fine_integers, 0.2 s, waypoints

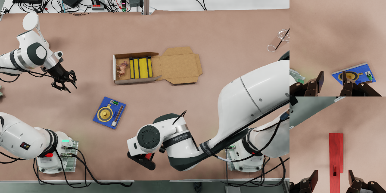R -22 -6 167, 0 -3 -100, 47 88 -3, 64. L 293 442 131, -40 -31 -86, 64 -77 -1, 40. Camera -91 14 1037, 34 1 -94, 0 -100 -1
-2245,-623,16749,7605,30371,-445,6380,29251,44198,13127,27105,9761,-7427,4039

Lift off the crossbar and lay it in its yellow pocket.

-2715,-446,15633,7856,30415,-147,6451,29236,44185,13130,27108,9755,-7433,4004
